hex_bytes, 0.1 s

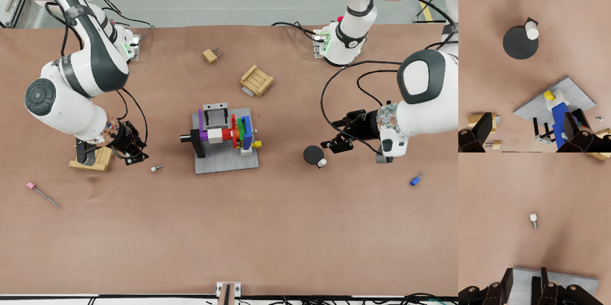R -290 724 273, 19 98 5, -27 0 96, 38. L 297 709 317, -50 85 19, -56 -14 -82, 89. Camera 932, -2 94 34, 100 2 0

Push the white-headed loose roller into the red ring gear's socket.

8687FF8788018217DA92384D7E786983F86483F01A
